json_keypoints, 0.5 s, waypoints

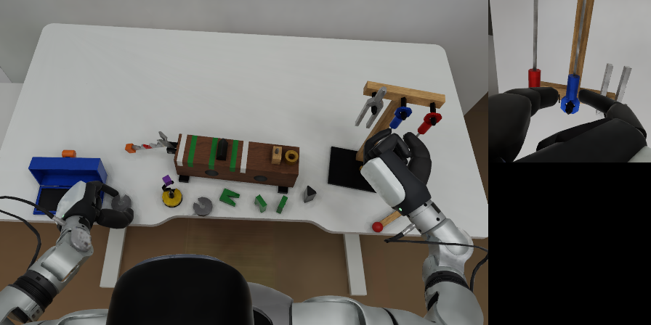R 347 -359 240, 94 -35 0, 35 93 -12, 23, tips -11 92 190, -11 131 193, -17 98 120, -37 101 116, -58 102 120. L 313 211 14, 33 -46 -82, 80 61 -2, 44, tips -6 73 201, -4 133 205, 5 92 125, 26 97 121, 46 100 126. Camera -22 -13 868, 45 -7 -89, -5 -100 5
{"right": {"points": [234.9, -316.8, 239.3, 339.6, -379.1, 242.2, 354.7, -339.1, 237.2], "thumb": [-10.6, 92.2, 190.3], "index": [-10.9, 130.9, 192.9], "middle": [-16.9, 97.9, 120.3], "ring": [-37.5, 101.0, 116.2], "little": [-57.8, 102.5, 120.3]}, "left": {"points": [273.3, 266.3, 112.7, 338.9, 230.1, 13.6, 287.6, 191.1, 14.8], "thumb": [-5.6, 73.1, 201.0], "index": [-4.5, 132.6, 205.1], "middle": [5.2, 92.2, 124.6], "ring": [25.5, 97.4, 121.4], "little": [45.6, 100.5, 125.8]}}

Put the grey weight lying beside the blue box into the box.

{"right": {"points": [234.9, -316.7, 239.1, 339.1, -380.5, 242.4, 355.3, -337.4, 236.9], "thumb": [-10.6, 92.5, 190.2], "index": [-10.7, 130.3, 192.6]}, "left": {"points": [274.3, 323.4, 152.7, 338.9, 287.7, 54.3, 298.5, 252.3, 55.2], "thumb": [-5.6, 73.0, 201.0]}}
